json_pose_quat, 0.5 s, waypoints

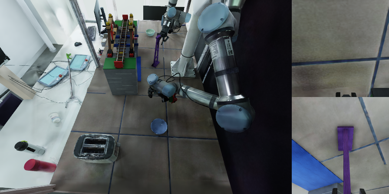R 278 -136 238, 30 57 -76, -88 47 0, 37. L 226 517 133, -43 -11 -90, 0 -99 12, 19. Camera 384 1118 1019, 2 -57 -82, -100 -5 1
{"right": {"position": [0.278, -0.136, 0.238], "rotation": [0.294, -0.483, 0.806, 0.177], "gripper": 0.037}, "left": {"position": [0.226, 0.517, 0.133], "rotation": [0.057, 0.973, -0.012, -0.222], "gripper": 0.019}}

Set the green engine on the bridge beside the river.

{"right": {"position": [0.278, -0.136, 0.239], "rotation": [0.294, -0.482, 0.806, 0.178]}, "left": {"position": [0.384, 0.404, 0.299], "rotation": [0.118, 0.992, 0.006, -0.042], "gripper": 0.000}}
